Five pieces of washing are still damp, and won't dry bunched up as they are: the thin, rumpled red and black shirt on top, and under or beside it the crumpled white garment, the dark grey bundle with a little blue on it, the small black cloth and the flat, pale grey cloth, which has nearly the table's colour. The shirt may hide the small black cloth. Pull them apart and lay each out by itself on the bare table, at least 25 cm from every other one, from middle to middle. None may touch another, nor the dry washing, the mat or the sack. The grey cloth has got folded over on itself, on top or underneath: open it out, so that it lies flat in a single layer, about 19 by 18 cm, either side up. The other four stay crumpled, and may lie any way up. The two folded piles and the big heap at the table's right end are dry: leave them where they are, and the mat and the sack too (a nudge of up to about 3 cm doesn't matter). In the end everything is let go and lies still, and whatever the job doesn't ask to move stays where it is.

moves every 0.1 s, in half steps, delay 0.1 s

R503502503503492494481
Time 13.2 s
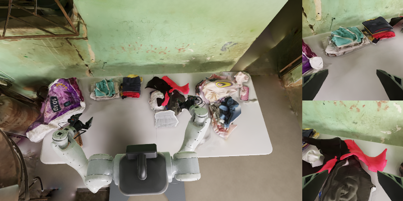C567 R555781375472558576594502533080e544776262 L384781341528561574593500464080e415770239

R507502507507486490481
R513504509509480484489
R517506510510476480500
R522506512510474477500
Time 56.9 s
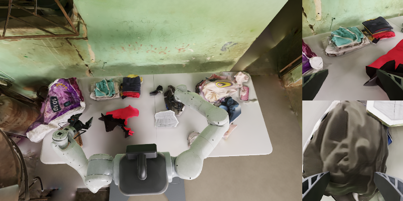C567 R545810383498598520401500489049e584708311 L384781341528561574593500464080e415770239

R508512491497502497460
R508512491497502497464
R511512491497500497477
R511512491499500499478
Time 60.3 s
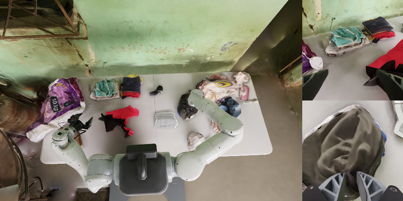C567 R568808371498598517400497506013e596703298 L384781341528561574593500464080e415770239

R503504497
R503504497
R503504497
R503504497
R503504497
R503502497
R503502497
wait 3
R500496497500492497490
R496490496501484496490
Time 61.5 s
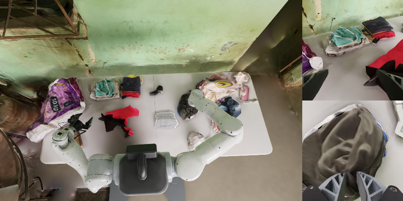C567 R569809371500599517400499504013e597703297 L384781341528561574593500464080e415770239

R488484495504478496490
R484478496506472497490
R484482499504476498490
R489488503504480498490
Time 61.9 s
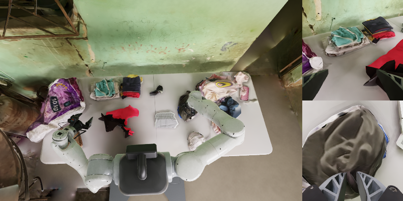C567 R568807369500598519401503487012e598703295 L384781341528561574593500464080e415770239

R489496503504482498490
R489500503504484498490
R487502502504484498490e496488507
R487502499504486498490e495486509
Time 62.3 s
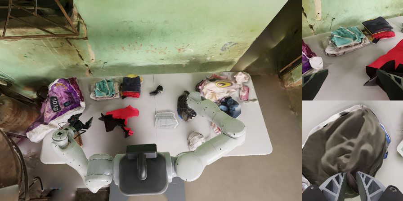C567 R567809368500598520403505475012e598702295 L384781341528561574593500464080e415770239

R486496506503488500490
R486498506503488500490
R489502503503486497490
R490502502501490499490
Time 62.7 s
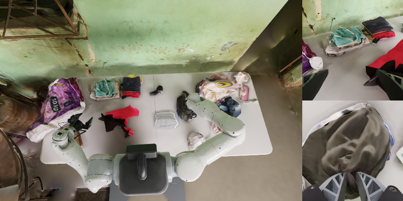C567 R566809368500598522406508466012e597701296 L384781341528561574593500464080e415770239

R492500500
R492498500
R493498502
R493498502
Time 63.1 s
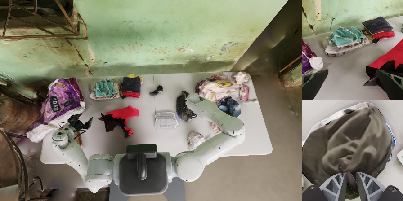C567 R566809368500598522407508465012e597701296 L384781341528561574593500464080e415770239

R493498502
R493498499
R494498500
R493498502
R493498502500500503539
R494498500500500503539
R493498499500500503530
R493500499500500503511
R490500499
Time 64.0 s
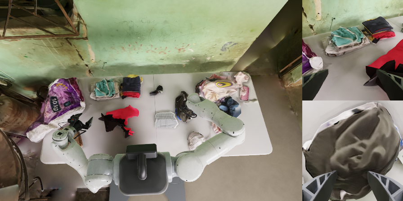C567 R566809368500597523407508465049e597701296 L384781341528561574593500464080e415770239

R493498499
R494498500
R496498502
R497472494497508500500
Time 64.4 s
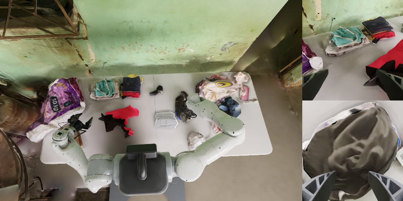C567 R565809368499597522407507465049e597700295 L384781341528561574593500464080e415770239

R497448489494518503500
R493434496497528506500
R489436498496532504500
R480450498495532506500
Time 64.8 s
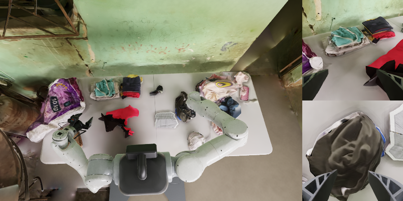C567 R563800364500599516401503483050e598698294 L384781341528561574593500464080e415770239

R476462500495534506500
R473472500495534506500e485472519
R469476501495532506500e483472522
R471474506493532505500
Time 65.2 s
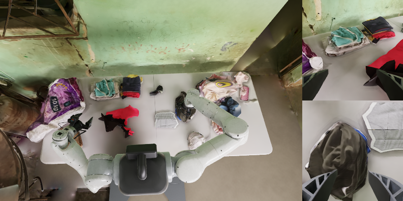C567 R558795362498600509400497509050e597695295 L384781341528561574593500464080e415770239

R470478503493532505500
R473480503493532505500
R472480501493532505500
R473478503493534505500
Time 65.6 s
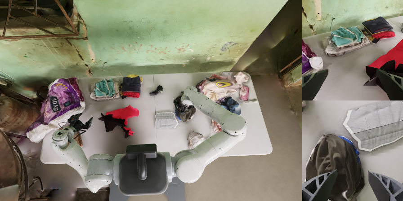C567 R551792360495600503406495534050e594692299 L384781341528561574593500464080e415770239

R472480501493534505500
R472480501493534505500
R473482500493530505500
R485486505497518503500
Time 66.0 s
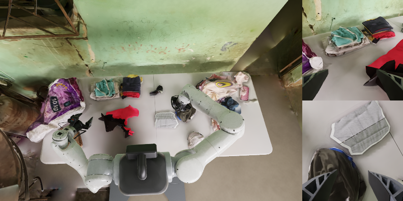C567 R545789358491600498418494557050e592691301 L384781341528561574593500464080e415770239

R487488505499516501500
R487488502496518502500
R487488502497516503500
R490490505499514501500
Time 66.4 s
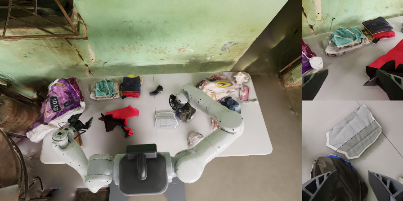C567 R542787358489599496425495566050e591690302 L384781341528561574593500464080e415770239

R494492503499508501500
R492494503499508501500
R493494502499512501500
R492492503499512501500
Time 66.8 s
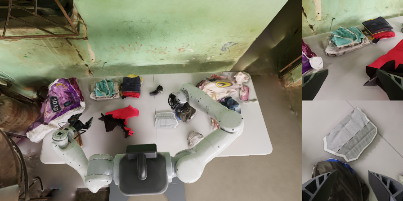C567 R541786358488599495430495572050e591690302 L384781341528561574593500464080e415770239

R493492502499508501500
R497494503
R499496504
R499496504
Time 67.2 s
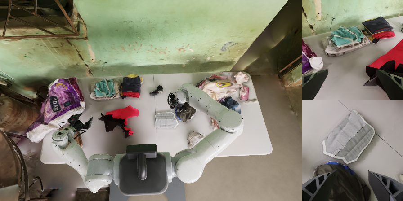C567 R540786358487599494433495574050e591690303 L384781341528561574593500464080e415770239

R502496504
R502496504
R502496504
R502498504
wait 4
R494512503500510497489
R489526503500518497489
R479542497498522496493
R476552497498528493500
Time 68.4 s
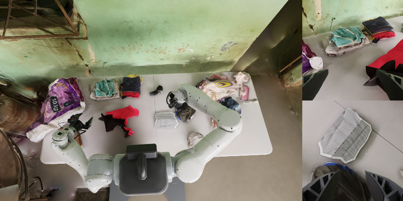C567 R538790359488599497443496582039e589691305 L384781341528561574593500464080e415770239

R473558497498530493500
R473558497497530494500
R473560494497530494500
R473560494497532494500
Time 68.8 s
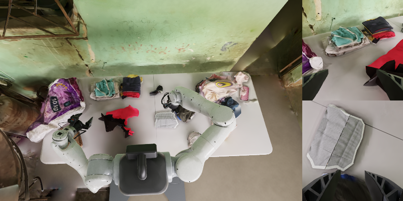C567 R534800360493600500465498593039e584696311 L384781341528561574593500464080e415770239

R473560494497532494500
R474556496497528494500
R481538491497516497500
R484532494497512497500
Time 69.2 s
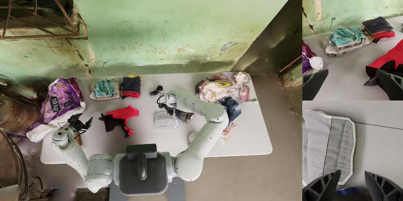C567 R529810360496600500484499599039e579702315 L384781341528561574593500464080e415770239

R486532498498516496500
R484530496500514497500
R487526494499512499500
R491518495499508499500
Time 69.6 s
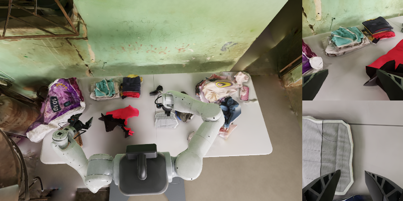C567 R527815361498600501495499600039e576706317 L384781341528561574593500464080e415770239

R491516495499506499500
R493514496499506499500
R493514496499506499500
R491512498500506500500
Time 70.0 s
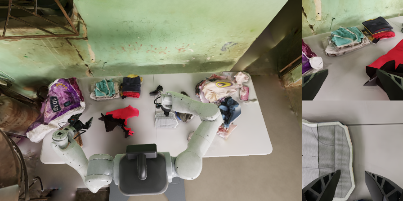C567 R527817361500600500500500600039e575708318 L384781341528561574593500464080e415770239

R491512498500506500500
R494514497
R496510496
R496504496
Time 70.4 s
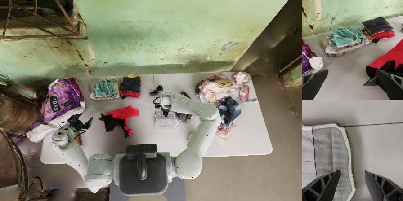C567 R526819361500600501503499600039e574710318 L384781341528561574593500464080e415770239

R497502497
R497502497
R497502497
R497502497
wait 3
R500504500
R500508500
R500508500
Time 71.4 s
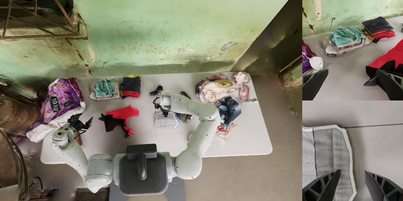C567 R525820360500600500502500600039e574710318 L384781341528561574593500464080e415770239

R500508500
R500510500
R500508500
R500508500
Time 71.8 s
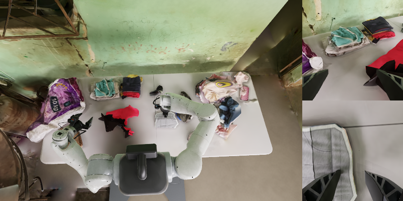C567 R525822360500600500502500600039e573711319 L384781341528561574593500464080e415770239

R501508501
R501506501
R501508501e492494506
R500510500e489496506
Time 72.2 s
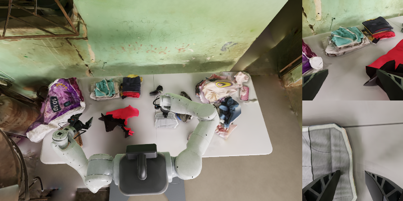C567 R525823360499600500503500600039e573712319 L384781341528561574593500464080e415770239

R500500500
R500500500
hold
hold
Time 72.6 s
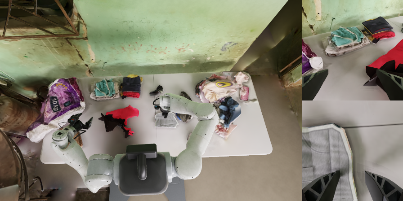C567 R525824360499600500502500600039e572711319 L384781341528561574593500464080e415770239

R501502499500500500462
R501502499500500500462
R501500499500500500477
R501500499500500500491
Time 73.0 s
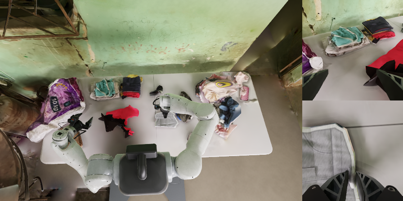C567 R525824360499600500502500600010e572712319 L384781341528561574593500464080e415770239

R503500500500500500492
R501500501500500500492
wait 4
R487486518
R472474534500498500492
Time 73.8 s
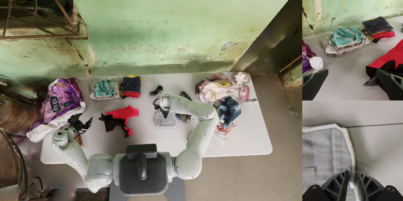C567 R525823361500600500503500600010e570711320 L384781341528561574593500464080e415770239

R447476544500494500492
R433486541500492500492
R436494531501492501492
R445470510504494501492
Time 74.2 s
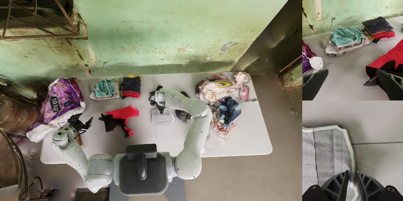C567 R515820369500600500498500600009e563709324 L384781341528561574593500464080e415770239

R450442492507496498492
R466414478510496501492
R487404464513498504492
R503412446514500502492
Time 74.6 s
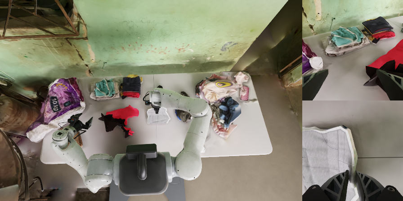C567 R508806363500600506496494600009e564704323 L384781341528561574593500464080e415770239

R505422432513500501492e555450469
R504448428509500502492e544462472
R504462436509500502492
R504474436506500500492
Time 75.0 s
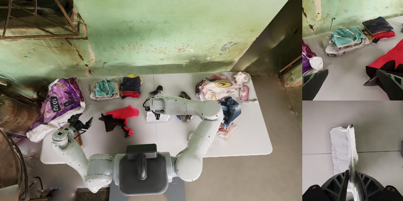C567 R509795350499599514497486599009e573695318 L384781341528561574593500464080e415770239

R503484435506498500492e502450489
R503488438508498500492
R501492436508498500492
R501508433506498500492
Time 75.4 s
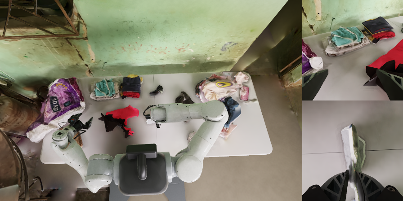C567 R510793336499598518498482598009e575691316 L384781341528561574593500464080e415770239

R502520432506498500492
R504526430506498500492
R504536430e482516514
R502546432501498501492e469516523
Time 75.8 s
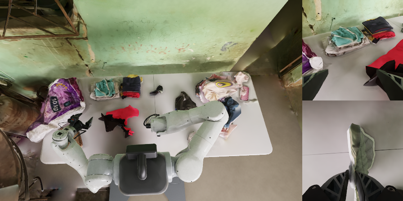C567 R510798324499597523498477597009e574694317 L384781341528561574593500464080e415770239

R500542441504498498492
R500548441501498499492
R499550445e450526528
R500544449499498499492e442514528
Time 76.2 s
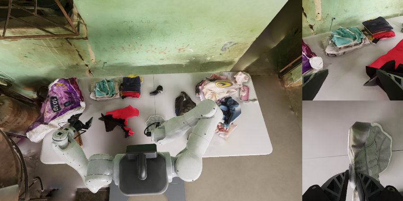C567 R511808313499597526499474597009e568699321 L384781341528561574593500464080e415770239

R497530468503494497492
R496518478
R501518482
R499518486e468500511
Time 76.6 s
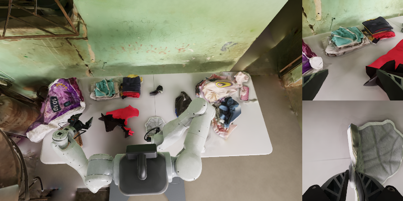C567 R511812309499596527497473596009e561702324 L384781341528561574593500464080e415770239

R499518483e465500512
R500512492
R500512492
R498510490
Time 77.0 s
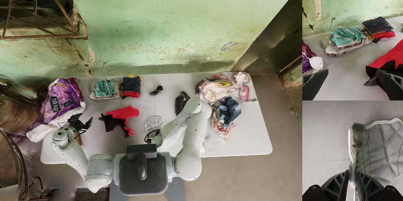C567 R511815307499596527496473596009e558703326 L384781341528561574593500464080e415770239

R498510490
R500510492
R500510492e486504503
R500506494e486502503
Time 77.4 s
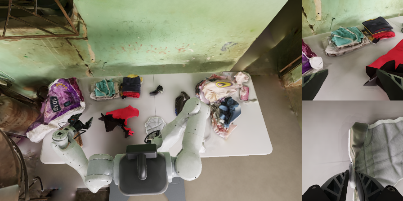C567 R511817305499596527497473596009e556705326 L384781341528561574593500464080e415770239

hold
hold
hold
hold
R500500500501500501524
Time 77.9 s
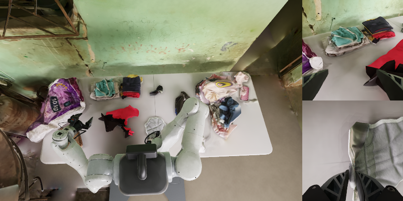C567 R511818305499596527496473596009e555705326 L384781341528561574593500464080e415770239

R500500500501500501524
R499500499500500500517
hold
hold
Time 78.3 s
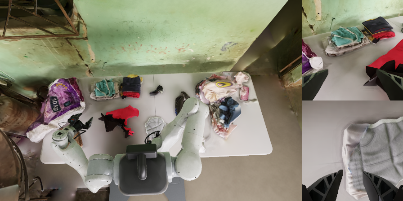C567 R511818305499596528497472596032e555705326 L384781341528561574593500464080e415770239

hold
hold
R500486497492498500500
R500472494484498499500
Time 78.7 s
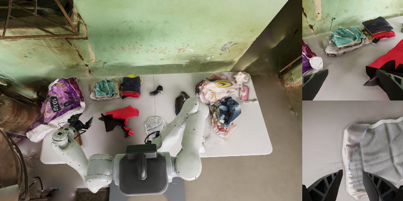C567 R511817303499597524495476597032e557702326 L384781341528561574593500464080e415770239

R499446513479496500540
R499430518473494500540
R501416558489496503534e531374460
R502412578499496507515e527376449
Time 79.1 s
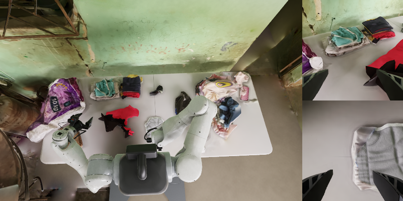C567 R511805304498600505491495600074e562686321 L384781341528561574593500464080e415770239

R504412588505494507505
R503414589505494507500
R503416586503494508500
R503416586503496508500
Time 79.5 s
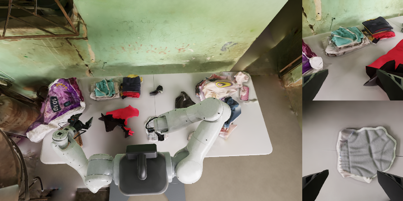C567 R512789318493600502485497599079e568669311 L384781341528561574593500464080e415770239

R502428572503498506500
R503442559503498506500
R502468534
R501486517
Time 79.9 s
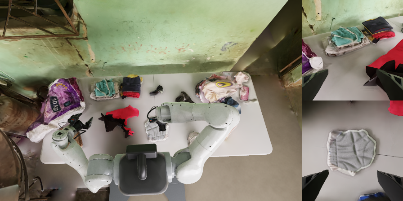C567 R512778329490599503483496598079e571662304 L384781341528561574593500464080e415770239

R500498503
hold
hold
hold
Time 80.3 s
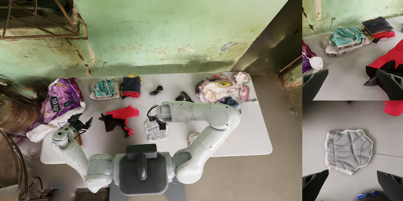C567 R512778329490599503483496598079e571661303 L384781341528561574593500464080e415770239

hold
hold
hold
hold
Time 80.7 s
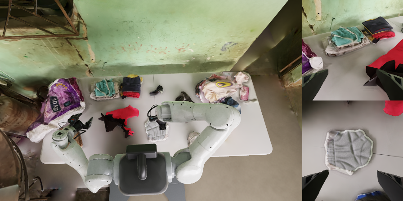C567 R512778329490599503483496598079e571661303 L384781341528561574593500464080e415770239

hold
hold
hold
hold
